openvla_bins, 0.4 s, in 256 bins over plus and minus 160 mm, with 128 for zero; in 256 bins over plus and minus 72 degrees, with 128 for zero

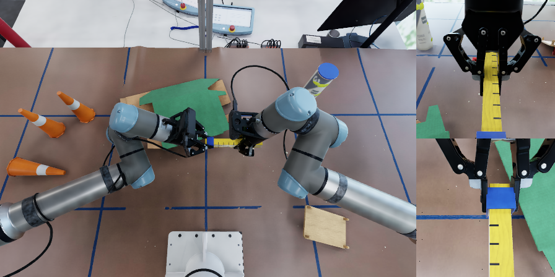R 105 20 704, -32 33 89, 0 -94 35, 23. L 5 14 695, 76 23 61, 1 93 -36, 30. Camera 796, 1 -35 -94

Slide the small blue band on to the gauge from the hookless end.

128 128 128 128 128 128 1 137 128 128 128 128 128 0
